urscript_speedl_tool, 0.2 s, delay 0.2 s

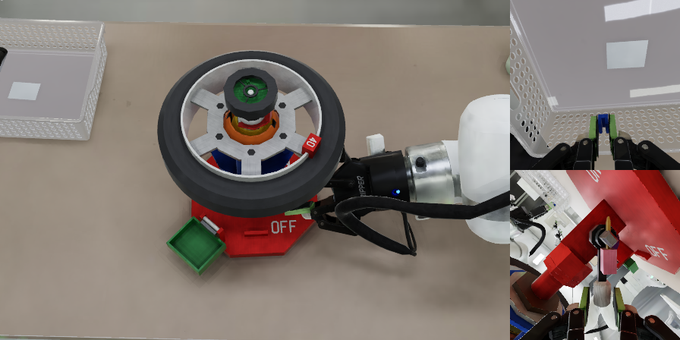R 43 760 362, -97 24 -5, 20 71 -68, 28. L -460 789 569, -2 97 -25, 100 0 -8, 12. Camera 861, -1 88 47, 100 1 0

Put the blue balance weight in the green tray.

speedl(in_tool([0.000, 0.000, 0.000, 0.00, 0.00, 0.00]), a=5) # right
rq_move(165) # right
speedl(in_tool([-0.155, 0.106, -0.120, -0.36, 0.17, -0.85]), a=5) # left
rq_move(254) # left
